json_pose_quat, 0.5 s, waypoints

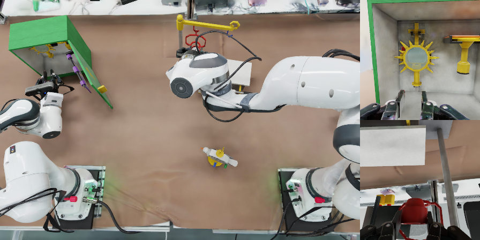R 530 -21 287, 80 -16 -58, 21 98 2, 40. L 536 712 110, 96 28 -8, 28 -96 0, 27. Camera -38 26 1051, 32 2 -95, 0 -100 -2
{"right": {"position": [0.530, -0.021, 0.287], "rotation": [0.457, 0.098, 0.883, -0.042], "gripper": 0.040}, "left": {"position": [0.536, 0.712, 0.110], "rotation": [0.097, -0.728, -0.103, -0.671], "gripper": 0.027}}

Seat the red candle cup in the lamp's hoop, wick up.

{"right": {"position": [0.535, -0.015, 0.288], "rotation": [0.459, 0.077, 0.884, -0.042], "gripper": 0.000}}
